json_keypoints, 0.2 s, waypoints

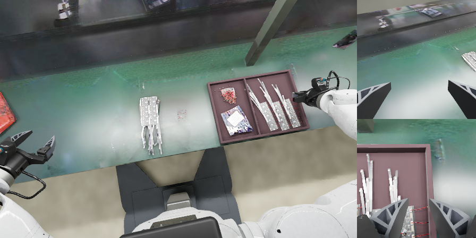R 391 -596 71, 52 0 -85, -1 -100 -1, 31. L 359 412 235, 74 -30 -60, -39 -92 -1, 90. Camera 145 -25 958, 25 -4 -97, -18 -98 0
{"right": {"points": [328.3, -596.5, 173.0, 391.1, -570.8, 70.8, 390.8, -621.8, 70.5]}, "left": {"points": [269.7, 448.5, 307.0, 337.5, 361.7, 234.3, 379.9, 463.0, 236.0]}}

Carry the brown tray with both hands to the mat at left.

{"right": {"points": [325.9, -607.4, 162.2, 388.1, -581.7, 59.6, 387.8, -633.4, 59.5]}}
